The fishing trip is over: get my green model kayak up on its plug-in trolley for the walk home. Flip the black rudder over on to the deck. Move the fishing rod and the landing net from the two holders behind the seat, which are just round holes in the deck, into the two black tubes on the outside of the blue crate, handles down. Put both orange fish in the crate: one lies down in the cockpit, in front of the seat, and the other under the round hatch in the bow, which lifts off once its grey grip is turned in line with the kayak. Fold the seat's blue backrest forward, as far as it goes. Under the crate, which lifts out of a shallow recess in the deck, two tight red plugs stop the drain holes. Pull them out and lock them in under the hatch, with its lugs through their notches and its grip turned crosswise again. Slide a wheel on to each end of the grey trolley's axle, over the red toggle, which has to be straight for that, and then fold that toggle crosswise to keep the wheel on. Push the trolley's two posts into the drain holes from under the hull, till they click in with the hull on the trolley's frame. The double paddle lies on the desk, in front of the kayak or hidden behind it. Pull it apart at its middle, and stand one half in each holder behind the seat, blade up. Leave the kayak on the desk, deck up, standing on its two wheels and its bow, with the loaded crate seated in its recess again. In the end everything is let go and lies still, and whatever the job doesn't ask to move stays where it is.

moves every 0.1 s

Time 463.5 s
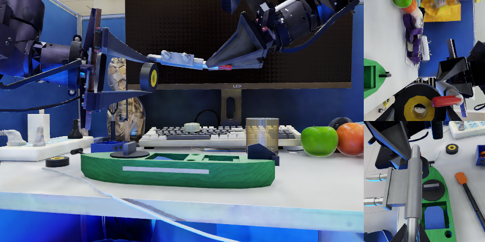C502 R510482354413548510521519596010 L488487355596512526512401499044

L490496501
L490494502
L490494503
L490494503
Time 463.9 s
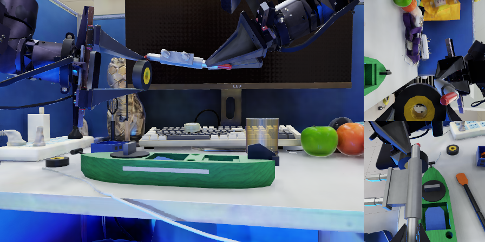C502 R510482354412547510521519596010 L485486356596512525512401499044

L493495503
L496496502
L498497502
L498497501
L492497503
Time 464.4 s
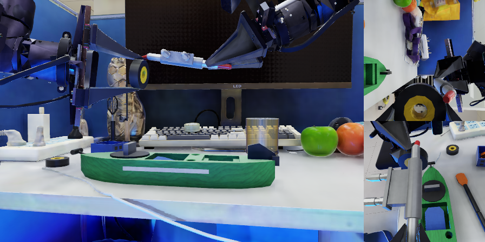C502 R510482354413547510521519596010 L484485356596512525512401499044

L486496504
L482496505
L483495504
L490496501
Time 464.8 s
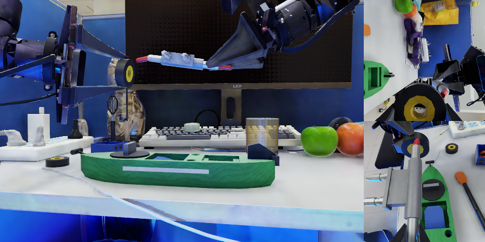C502 R510482354413548510521519596010 L479485358596511527512401499044

L496497499
L501493502
L503488506
L504486508
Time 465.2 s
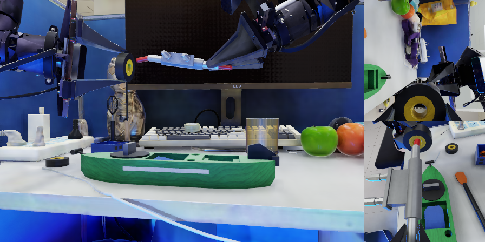C502 R510482354413548510521519596010 L479481360596511527512401498044

L504487508
L502493505
L500499502
hold
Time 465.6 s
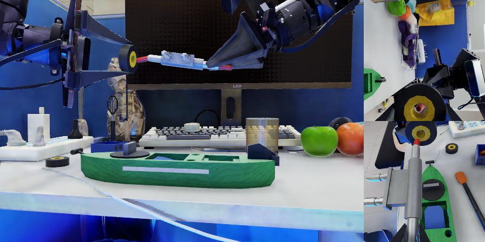C502 R510482354413548510521519596010 L480479362596511526512401497044

hold
hold
hold
hold
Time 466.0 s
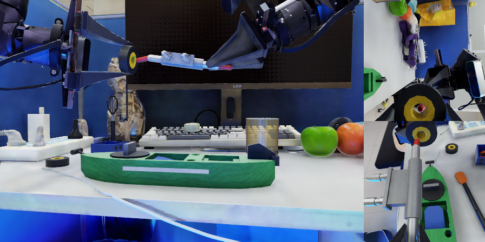C502 R510482354413548510521519596010 L480479362596511526512401498044

hold
hold
L501499497499499501490
L501498494497498502490
L501498494497498502490
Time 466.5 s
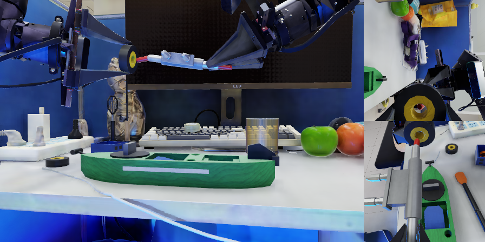C502 R510482354413548510521518596010 L480478361595513528514401500044

L501500497
hold
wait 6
L500499500501501499490
L500499500501501498490
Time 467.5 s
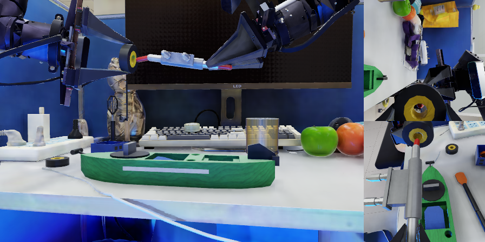C502 R510482354413548510521519596010 L480478360595514528514401501044

hold
hold
L502502499
L505502498
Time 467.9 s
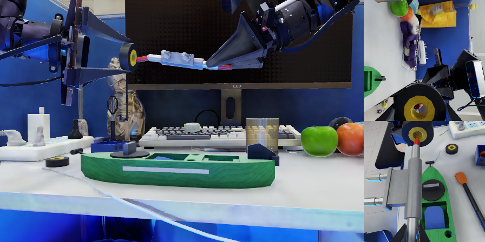C502 R510482354413548510521519596010 L480478360595513528513401500044

L507502498
L507501499
L508501499
L511500498
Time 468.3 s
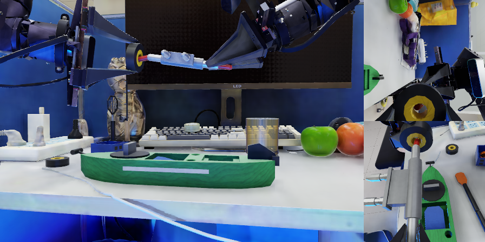C502 R510482354413548510521519596010 L483478359595513527513401500044

L513500498
L513500499
L512500499
L511501499
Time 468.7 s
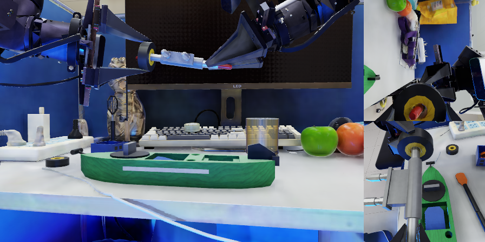C502 R510482354413547510521519596010 L488478358595513527513401500044

L509502499
L505502500
L505502500
L507502500
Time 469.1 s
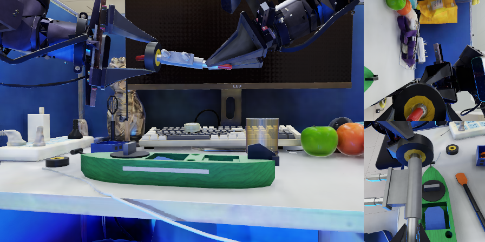C502 R510482354413547510521519596010 L490479357595513527513401500044

L508502500
L507502500
L505501500
L504500499
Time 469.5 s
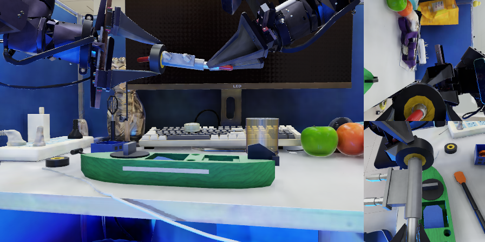C502 R510482354413548511522518596010 L492479358595513528513401501044

L503500498
L503500498
L503500498
L503500498
L503500498
L503500498
L503500498
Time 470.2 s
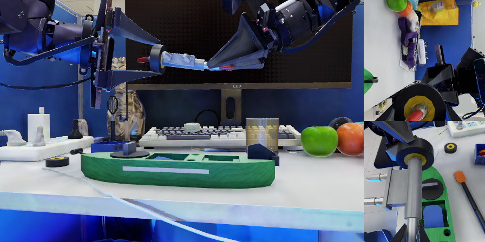C502 R510482354413548511522518596010 L492479358595513529513401501044

L503500498
R498499499 L502500498
R498499499 L502500498
R498499499 L502499498
R498499499 L502499498500502500514
R498499499 L502500498500502500513
R498499499 L502500498500502500512
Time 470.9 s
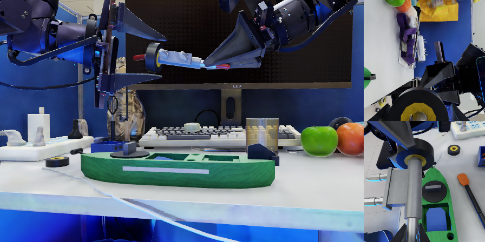C502 R509482353412547509520519596010 L493479356596513526513401501054

R503501503 L497500503
R505502504 L495500505
R504502503 L495500505
R503502503 L495500505
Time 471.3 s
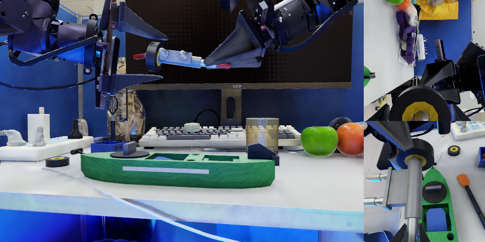C502 R509482353412547509520519596010 L494479356596512525513401501056

R503502503 L487499508
R503502503 L481499510
R503502503 L479499509
R503502503 L485498506
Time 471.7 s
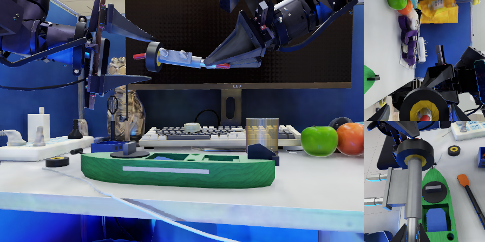C502 R509482353412547509520519596010 L489480358596513526513401501056

R503502503 L490499505501492500500
R503501503 L491499506502484501500
R502501502 L492500508503478501500
R502501502 L492499509504476501500
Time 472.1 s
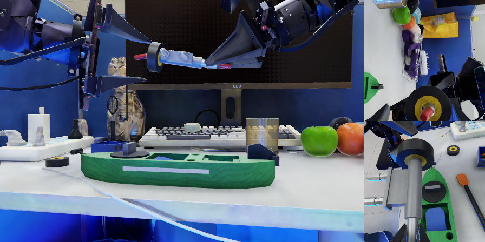C502 R509482354412547509520519596010 L487480358590513542514401501056

R502502501 L492500510504475500500
R502501501 L491500511504475500500
R501502501 L491500511503475500500
R501501501 L491500510503475500500
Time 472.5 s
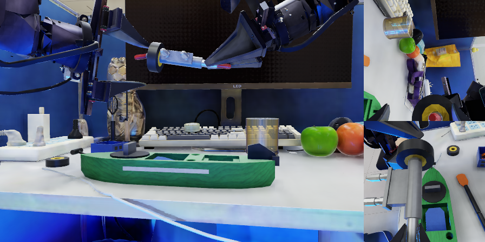C502 R509482354412547509520519596010 L487482360575513565515401502056

R502501501 L490500510504474501500
R502502501 L489500510504474501500
R502502501 L489498508503482500500
R502502501 L490498506501491500500
